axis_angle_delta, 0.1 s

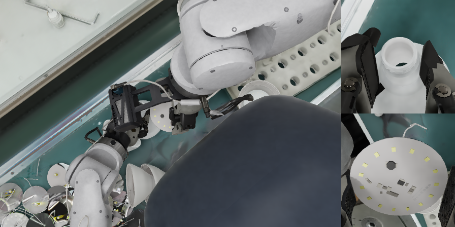R 274 -45 400, -2 29 -96, 89 -43 -15, 77. L 369 -18 109, 34 -77 -54, -92 -40 -1, 32. Camera 190 25 1049, 13 -10 -99, -62 -78 0

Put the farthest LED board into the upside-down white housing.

right gripper: 6.6
left position: -0.3 -0.4 2.9; rotation: -0.95 -0.20 0.25 4.2; gripper: 0.0
